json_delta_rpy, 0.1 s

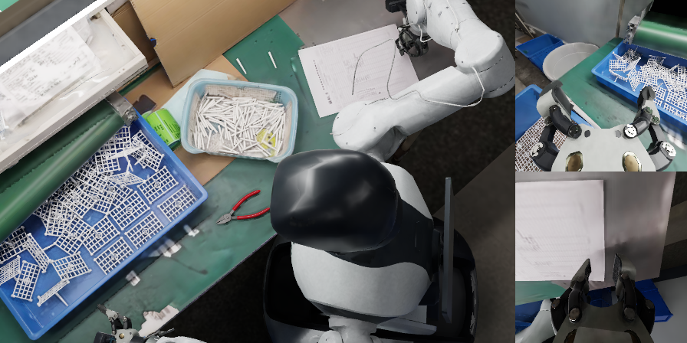R -146 -614 36, 0 -1 -100, -92 -39 0, 41. L 562 250 203, 96 -13 -24, -13 -99 3, 120. Camera 183 245 1694, 3 -27 -96, -99 -11 0

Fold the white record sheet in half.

{"right": {"position": {"x": -1.3, "y": 0.2, "z": -3.0}, "grip": 0.33}}
